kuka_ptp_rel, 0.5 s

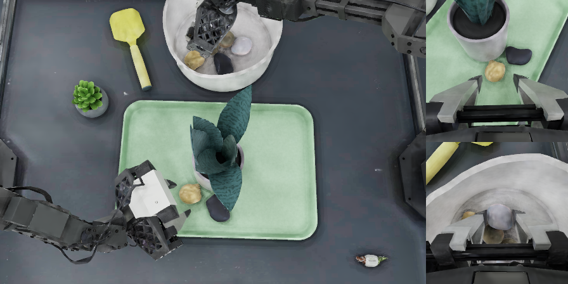R joints -36 36 -10 10 39 -21, 306 29 34, 13 41 -90, 95 -32 -1, 39. L joints -22 10 39 82 36 -119, -46 59 54, 35 -62 -70, -88 -48 -1, 49. Camera -152 1 791, 28 -1 -96, -1 -100 1

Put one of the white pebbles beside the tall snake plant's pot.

R: PTP_REL {A1 0.62, A2 -12.65, A3 11.99, A4 -3.95, A5 2.78, A6 4.45}
R: GRIP(19.6)
L: PTP_REL {A1 7.46, A2 -12.47, A3 1.49, A4 -15.88, A5 -3.87, A6 27.01}
L: GRIP(54.7)
